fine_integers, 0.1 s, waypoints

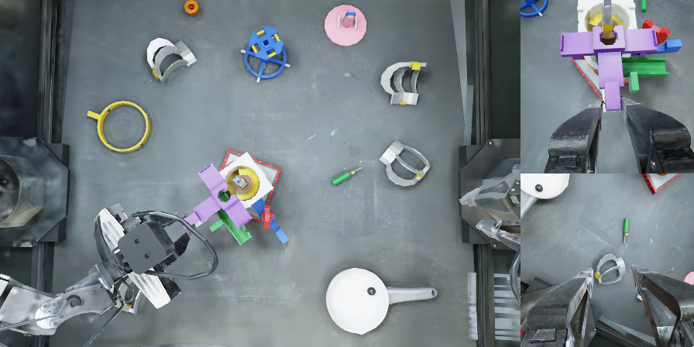R -26 -278 245, -6 44 -89, 78 58 24, 37. L -51 122 154, 42 -57 -70, -80 -59 1, 14. Camera -4 6 721, 6 0 -100, 0 -100 0
-2574,-27756,24530,-12059,-25654,-5622,3704,-5116,12177,15390,23344,-11759,9706,1374

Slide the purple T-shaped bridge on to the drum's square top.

-2574,-27740,24563,-11989,-25700,-5699,3735,-4800,11196,15693,23338,-11752,9629,0
